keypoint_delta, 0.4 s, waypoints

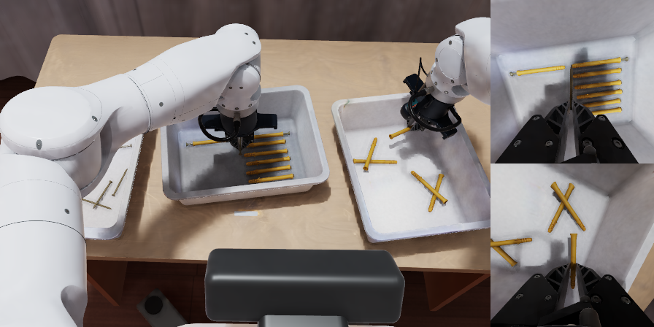R 349 778 556, -8 99 14, -44 -16 88, 7. L -11 779 499, 0 100 1, 100 0 1, 3. Camera 835, 0 86 51, 100 0 0

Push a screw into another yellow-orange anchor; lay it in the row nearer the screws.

R502499500498498507504500495 L500500499496500500505500500
